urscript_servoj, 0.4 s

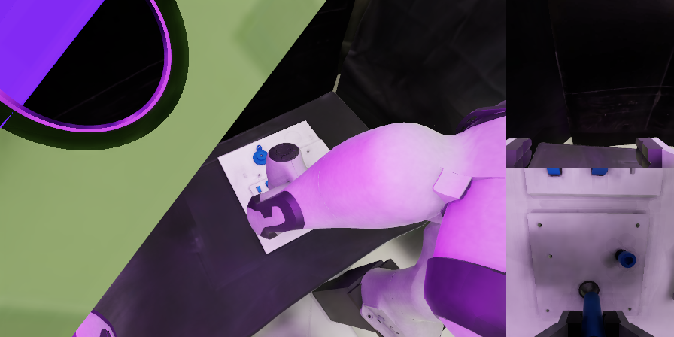R joints 60 18 -38 -153 34 151 43, 344 -147 59, -21 0 -98, -12 -99 2, 15. L joints 1 -39 0 -158 2 177 45, 463 259 495, 85 2 -53, 1 -100 -2, 78. Camera 197 71 813, 39 -26 -89, -55 -83 0
servoj([1.0558, 0.3159, -0.6673, -2.6645, 0.5967, 2.6338, 0.7424]) # right
rq_move(206) # right
servoj([0.0216, -0.6822, 0.0008, -2.7652, 0.0369, 3.0939, 0.7767]) # left
rq_move(0) # left

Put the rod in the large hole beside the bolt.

servoj([1.0175, 0.3443, -0.6224, -2.6457, 0.6572, 2.6622, 0.6825]) # right
rq_move(255) # right
